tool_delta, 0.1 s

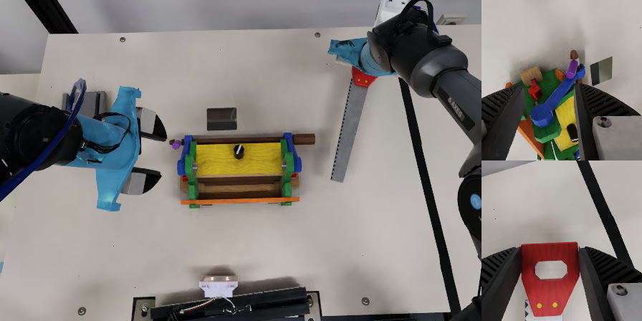R 253 557 404, 20 85 48, 95 -5 -31, 54. L -133 502 191, 26 93 26, 17 -31 94, 47. Camera 619, 0 94 34, 100 0 0

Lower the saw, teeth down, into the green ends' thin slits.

R516470466508513476483 L488494481505483482501
